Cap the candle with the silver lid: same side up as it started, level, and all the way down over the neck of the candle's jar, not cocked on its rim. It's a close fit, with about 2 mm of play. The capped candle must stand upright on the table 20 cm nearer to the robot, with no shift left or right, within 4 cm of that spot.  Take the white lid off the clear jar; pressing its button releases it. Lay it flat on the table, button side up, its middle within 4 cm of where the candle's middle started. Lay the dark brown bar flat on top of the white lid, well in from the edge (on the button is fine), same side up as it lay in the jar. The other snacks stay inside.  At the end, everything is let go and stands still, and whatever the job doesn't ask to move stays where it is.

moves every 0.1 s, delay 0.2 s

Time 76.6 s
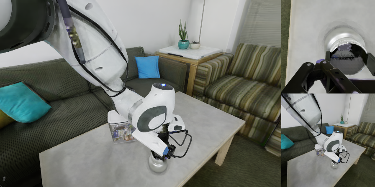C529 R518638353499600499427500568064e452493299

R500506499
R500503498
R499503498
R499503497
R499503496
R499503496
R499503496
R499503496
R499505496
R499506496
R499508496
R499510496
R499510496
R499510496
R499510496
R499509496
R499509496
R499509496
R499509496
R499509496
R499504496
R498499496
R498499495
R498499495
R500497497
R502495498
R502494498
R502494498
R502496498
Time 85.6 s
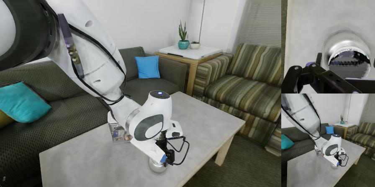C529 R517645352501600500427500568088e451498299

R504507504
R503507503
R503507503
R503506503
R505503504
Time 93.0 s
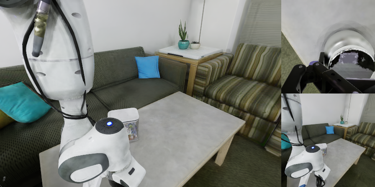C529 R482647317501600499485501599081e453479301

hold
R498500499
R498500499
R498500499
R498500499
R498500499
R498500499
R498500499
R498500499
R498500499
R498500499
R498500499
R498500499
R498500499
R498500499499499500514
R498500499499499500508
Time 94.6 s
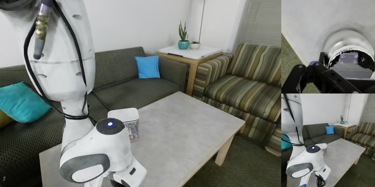C529 R483647318502600500486500599081e453480300

R498500499499499500508
hold
R503498501
R504498501
R504498500
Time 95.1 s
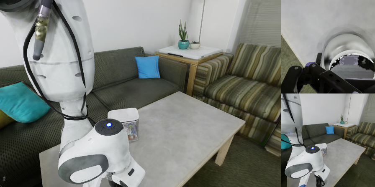C529 R482648317501600499486501599089e453480301

R505498500
R505498500
R505498500
R503487501
R501477502
R499461502500502501500
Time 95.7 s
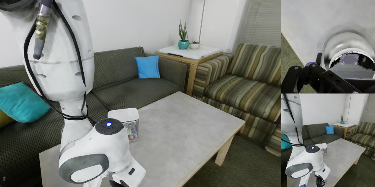C529 R483647317502600499485501599089e453479301

R496447500500504501500
R493436502500511502500
R490429504500517503500
R486429513499522503500
R483432521499524504500
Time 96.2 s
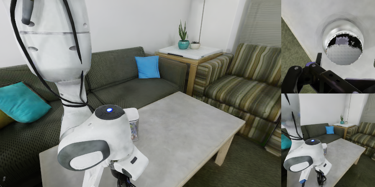C529 R486635320504600500489500599089e451469302

R481440531499526504500
R481448539499527503500
R483462542499526503500
R485473542499525503500
R488483535499521503500
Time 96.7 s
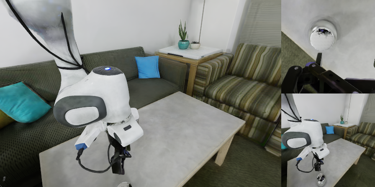C529 R484613332503600500517499599089e440450307

R492489536499521502460
R495493538500522502460
R496495537500520502460
R496495541500521502460
R496496543499522502460
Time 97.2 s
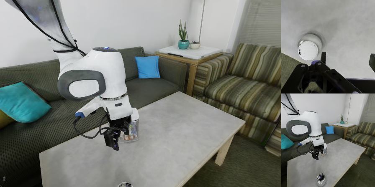C529 R480605347502600500541499591071e428446314

R497499539499520502460
R497501542499521502462
R497502543499521501472
R498503539499520501481
R498503542499520501490
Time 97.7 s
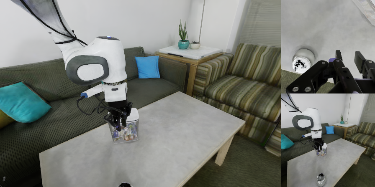C529 R479601362501600500561499579025e419447318

R497503544499521502500
R498504540499520502500
R499505543499521501500
R499507543499521501500
R499508536499518501500
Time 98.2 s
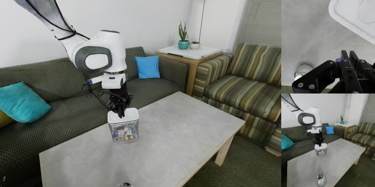C529 R477597378500600501578499562010e414451322

R499512533499518501500
R499514528499518501500
R500515525499517502500
R500514519499513502500
R500515515499512501500
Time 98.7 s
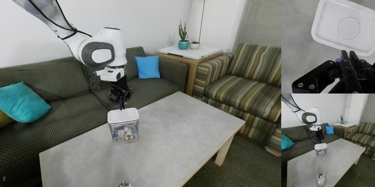C529 R476597390500600501590499544010e411457325

R500516512499512501500
R499517510499512501500
R499517509499512502500
R499515508499510502500
R499516506499510502500
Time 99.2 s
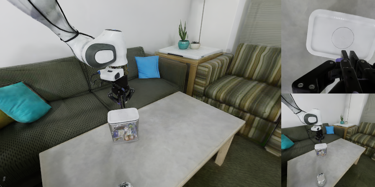C529 R476599396500600502595499532010e411462326

R499516505499510502500
R499516503499510502500
R499514502498507501500
R499512501498505501500
R499510500498503501500
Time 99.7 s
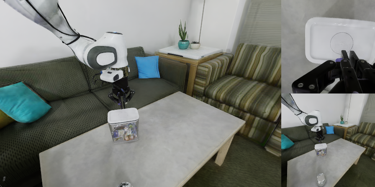C529 R476601398500600502597499522010e411466327

R499509499499503502500
R499509499499502502500
R499509498499502502500
R499508499
R500506500
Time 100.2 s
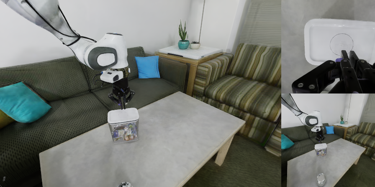C529 R476602398500600501598500520010e411467327

R501503500
R501501501
hold
hold
hold
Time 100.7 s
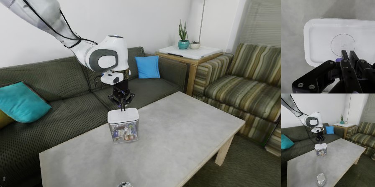C529 R476604398499600500598501519010e411470327

hold
R498500499
R498500499
R498500499
R498500499
R498500499
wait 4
